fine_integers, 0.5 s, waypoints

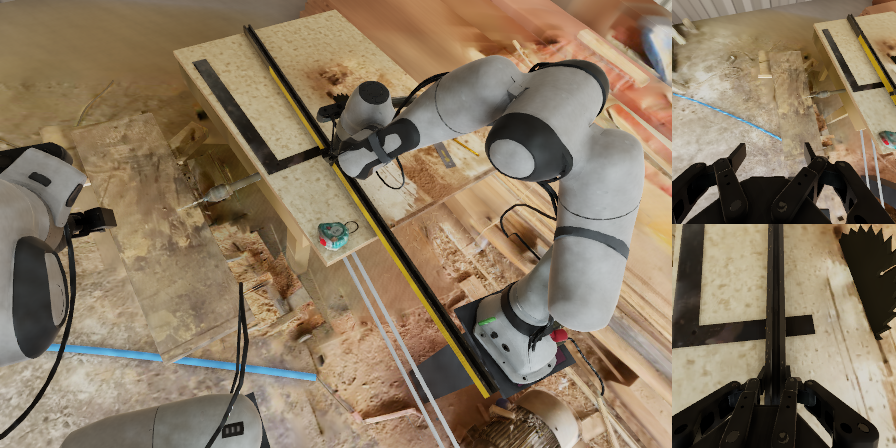R 599 -160 58, 27 1 -96, 7 -100 1, 30. L 344 449 397, 47 1 -88, -1 -100 -1, 88. Camera -75 253 992, 43 -30 -85, -39 -91 12
59918,-15994,5816,-31073,-1117,-4247,2997,34387,44908,39653,-30348,197,-7649,8788

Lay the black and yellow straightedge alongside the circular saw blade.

60142,-15692,9720,-30841,-973,-4564,4,34383,44916,39673,-30348,201,-7637,8836
